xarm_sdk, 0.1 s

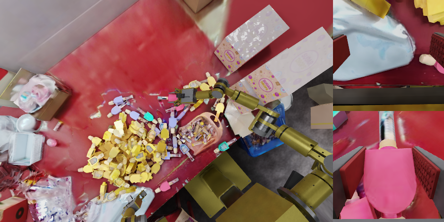R 746 -113 81, 49 51 -70, 71 -70 -1, 49. L 406 441 127, 0 1 -100, 2 -100 -1, 83. Camera 603 42 1304, 8 -6 -100, -64 -77 0
right.set_servo_cartesian([746.2, -112.9, 81.3, -179.3, -45.2, 44.8])
right.set_gripper_position(504)
left.set_servo_cartesian([406.2, 441.1, 127.3, -179.6, 0.1, 1.0])
left.set_gripper_position(850)

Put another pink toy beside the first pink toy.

right.set_servo_cartesian([733.8, -103.7, 117.7, -180.1, -45.3, 45.5])
right.set_gripper_position(382)
left.set_servo_cartesian([406.3, 441.1, 127.4, -179.5, 0.1, 1.0])
